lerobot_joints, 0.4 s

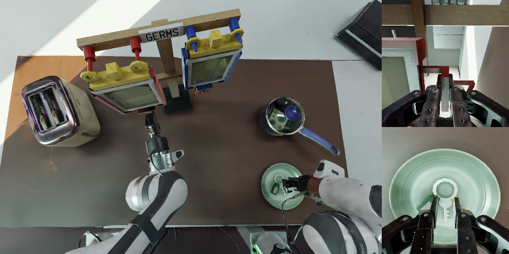R joints 7 -28 -11 -159 -7 130 -14, 347 -416 76, -5 0 -100, 30 -95 -2, 24. L joints -50 11 8 -129 121 113 -59, 624 140 204, 97 24 2, 2 0 -100, 12. Camera 470 4 763, 15 -2 -99, 0 -100 2
{"right_j1.pos": 7.0, "right_j2.pos": -27.8, "right_j3.pos": -10.5, "right_j4.pos": -159.4, "right_j5.pos": -6.6, "right_j6.pos": 130.2, "right_j7.pos": -14.0, "right_grip.pos": 27, "left_j1.pos": -50.4, "left_j2.pos": 10.7, "left_j3.pos": 7.7, "left_j4.pos": -129.4, "left_j5.pos": 121.0, "left_j6.pos": 113.2, "left_j7.pos": -59.2, "left_grip.pos": 14}

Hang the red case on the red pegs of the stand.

{"right_j1.pos": 7.0, "right_j2.pos": -27.8, "right_j3.pos": -10.5, "right_j4.pos": -159.4, "right_j5.pos": -6.6, "right_j6.pos": 130.2, "right_j7.pos": -14.0, "right_grip.pos": 27, "left_j1.pos": -49.3, "left_j2.pos": 12.2, "left_j3.pos": 7.9, "left_j4.pos": -127.6, "left_j5.pos": 121.8, "left_j6.pos": 114.1, "left_j7.pos": -59.3, "left_grip.pos": 0}
